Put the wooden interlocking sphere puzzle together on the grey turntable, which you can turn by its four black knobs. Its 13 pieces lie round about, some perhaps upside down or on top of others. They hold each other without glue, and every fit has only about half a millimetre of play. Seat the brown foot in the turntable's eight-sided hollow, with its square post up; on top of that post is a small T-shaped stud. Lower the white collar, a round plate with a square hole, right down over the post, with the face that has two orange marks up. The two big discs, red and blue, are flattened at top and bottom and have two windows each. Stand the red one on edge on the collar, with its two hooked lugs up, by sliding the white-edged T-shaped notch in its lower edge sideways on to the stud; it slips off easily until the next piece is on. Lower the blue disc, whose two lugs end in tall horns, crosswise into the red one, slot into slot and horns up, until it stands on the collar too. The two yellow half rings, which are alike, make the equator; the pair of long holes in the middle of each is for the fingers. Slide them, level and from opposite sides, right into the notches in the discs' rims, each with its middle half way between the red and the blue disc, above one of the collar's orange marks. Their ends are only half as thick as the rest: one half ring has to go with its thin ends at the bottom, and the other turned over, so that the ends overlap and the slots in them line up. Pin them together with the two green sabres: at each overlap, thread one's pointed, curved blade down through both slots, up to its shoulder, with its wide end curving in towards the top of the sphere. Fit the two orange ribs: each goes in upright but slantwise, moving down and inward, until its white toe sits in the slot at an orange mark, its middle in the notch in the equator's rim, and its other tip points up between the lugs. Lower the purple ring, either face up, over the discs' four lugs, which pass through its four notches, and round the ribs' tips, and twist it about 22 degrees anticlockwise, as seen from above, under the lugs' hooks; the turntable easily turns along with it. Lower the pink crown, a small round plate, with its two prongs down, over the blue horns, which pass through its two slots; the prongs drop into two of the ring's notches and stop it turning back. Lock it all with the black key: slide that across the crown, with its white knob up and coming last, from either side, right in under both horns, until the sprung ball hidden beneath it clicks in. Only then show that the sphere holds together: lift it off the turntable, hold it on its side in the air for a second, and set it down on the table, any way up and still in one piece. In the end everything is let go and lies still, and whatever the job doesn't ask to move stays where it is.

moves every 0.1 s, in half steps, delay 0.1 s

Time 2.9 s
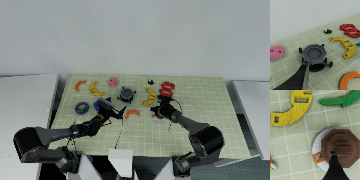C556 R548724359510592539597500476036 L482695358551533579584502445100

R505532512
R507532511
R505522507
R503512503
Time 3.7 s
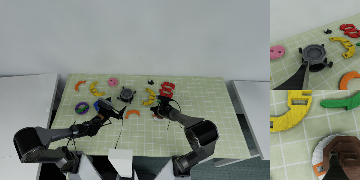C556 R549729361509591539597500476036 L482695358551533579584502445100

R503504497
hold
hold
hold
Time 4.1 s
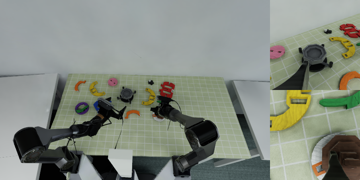C556 R549730361509592539597501476036 L482695358551533579584502445100

hold
R500500500500500500464
R500500500500500500464
R500500500500500500479
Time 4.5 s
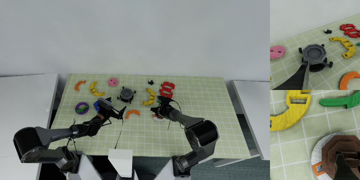C556 R549730361509592539597501476021 L482695358551533579584502445100

R500500500500500500479
R500500500500500500479
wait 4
R500488500
R500474500
R484454510498488499490
R468432520500478497490
R434422542498454493490
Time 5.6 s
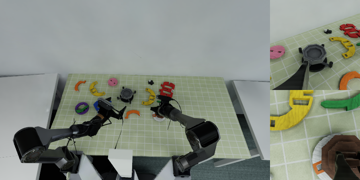C556 R548725362508592539598499481021 L482695358551533579584502445100

R407420556495438491490
R384430568494426492490
R379446568491422492490
R377462567488420495490
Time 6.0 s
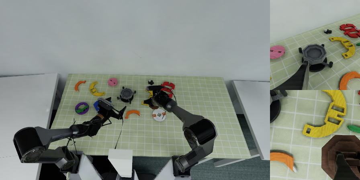C556 R532714374498592538598495517021 L482695358551533579584502445100

R374470567490418497490
R374480562492416501490
R375486557493416505490
R380496551498416509490
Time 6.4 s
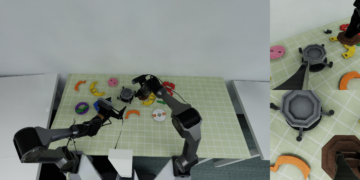C556 R513711386484594529581495559021 L482695358551533579584502445100

R384502546501416511490
R396510538503420513490
R405512530504424514490
R433516512504448511490
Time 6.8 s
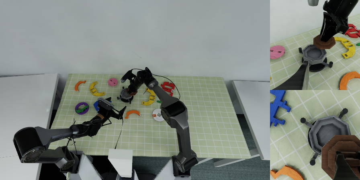C556 R496714394468593519548499588021 L482695358551533579584502445100

R459516500502470507490
R475512495501488506490
R480504496501494506490
R481496497502496507490
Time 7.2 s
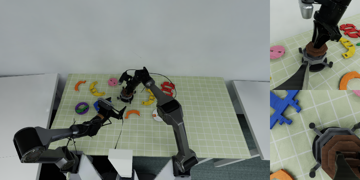C556 R493718394465593514537500593021 L482695358551533579584502445100

R483494499502496507490
R486492499501498506490
R487490497
R487490497
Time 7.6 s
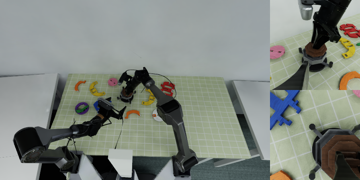C556 R493719394465592515537500593021 L482695358551533579584502445100

R487490497
R488492498
R490492500
R493492499
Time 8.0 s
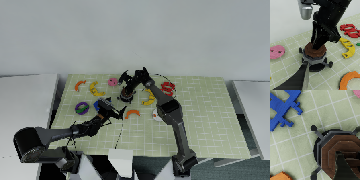C556 R492718394463592514537501593021 L482695358551533579584502445100

R494494501
R497498500
hold
hold
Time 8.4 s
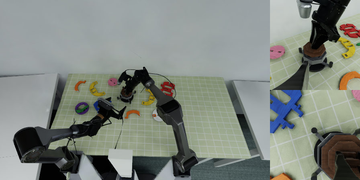C556 R491718394463592514537500593021 L482695358551533579584502445100

hold
R501504498
R501508498503498500490
R501512496
R502512494
R501504496
R501496498
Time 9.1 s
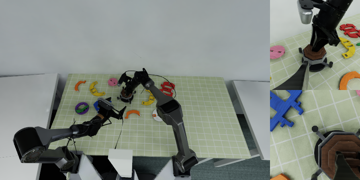C556 R491721393463592515536500593021 L482695358551533579584502445100

R501494498
R501494498
R501494498
R501494498
R501494498
R501494498
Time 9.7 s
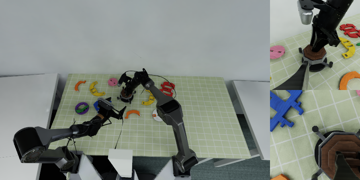C556 R491720393463592515536499593021 L482695358551533579584502445100

hold
hold
hold
hold
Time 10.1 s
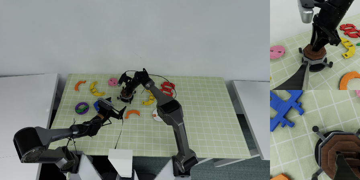C556 R491720393463591515536499593021 L482695358551533579584502445100

R500504500
R500510500
R500512500
R499514502
R500512500
R500512500
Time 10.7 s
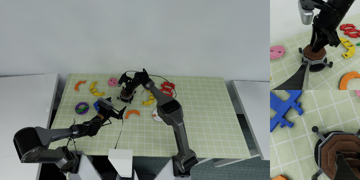C556 R491721393462591516536499593021 L482695358551533579584502445100

R501510498
R501510498
R501510498
R501510498
R501510498
R501510498
R501508498
R501508498
R503508500
R503506500
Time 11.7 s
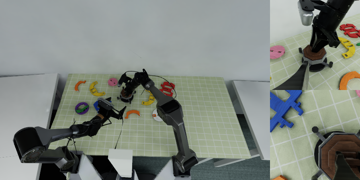C556 R491721393462591516536499593021 L482695358551533579584502445100

hold
hold
hold
R501500498499500502514
R501500498499500502508
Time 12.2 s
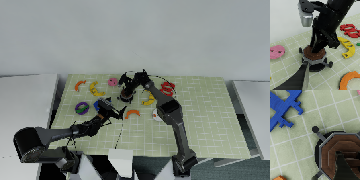C556 R491722393462591515536499593023 L482695358551533579584502445100

R500500497500500500505
R500496500
R499494502
R500494503
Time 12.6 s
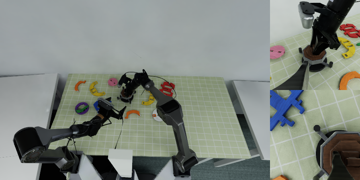C556 R491722393462591515535500594029 L482695358551533579584502445100

R500494503
R500494503
R500494503
R500494503
R500496503
R499496502
R499496502
R500496503
R500496503
R500496503
R500496503
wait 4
R504492498
R508484499
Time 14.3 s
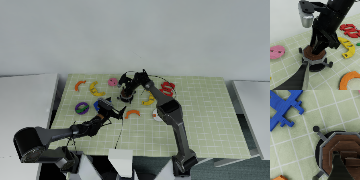C556 R491722393462591515535499594029 L482695358551533579584502445100

R514470496
R522462492
R531458487498504499500
R535460482497506497500
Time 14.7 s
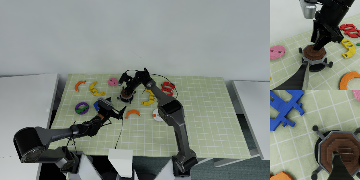C556 R493715393461591517536498593029 L482695358551533579584502445100

R554476467494516495500
R569494451489526494500
R596512434489544491500
R611522429492560491500
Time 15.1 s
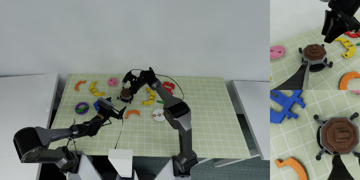C556 R503710386466592519548500588029 L482695358551533579584502445100

R618534424495568491500
R618544424498570493500
R618552424501568498500
R617558425503568500500
